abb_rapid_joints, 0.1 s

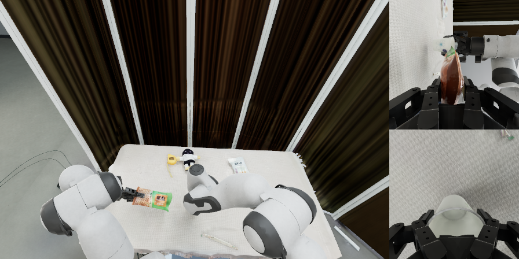R joints 19 16 17 -133 -10 149 122, 419 60 87, 1 -1 -100, -84 54 -1, 65. L joints 38 31 7 -120 -48 75 26, 381 352 164, 0 -99 -14, 0 -14 99, 28. Camera -45 60 1150, 70 3 -72, 6 -100 3
T_ROB_R: MoveAbsJ [18.6,16.5,16.9,-133.2,-10.4,148.8,121.5], vmax, fine, tool0;
T_ROB_R: g_MoveTo 64.9;
T_ROB_L: MoveAbsJ [37.6,30.9,7.2,-120.0,-48.2,75.3,26.2], vmax, fine, tool0;
T_ROB_L: g_MoveTo 28.0;

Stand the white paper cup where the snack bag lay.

T_ROB_R: MoveAbsJ [12.6,11.4,18.0,-136.0,-6.4,146.7,109.4], vmax, fine, tool0;
T_ROB_R: g_MoveTo 65.0;
T_ROB_L: MoveAbsJ [36.3,28.6,5.8,-124.1,-49.9,78.0,26.2], vmax, fine, tool0;
T_ROB_L: g_MoveTo 28.2;
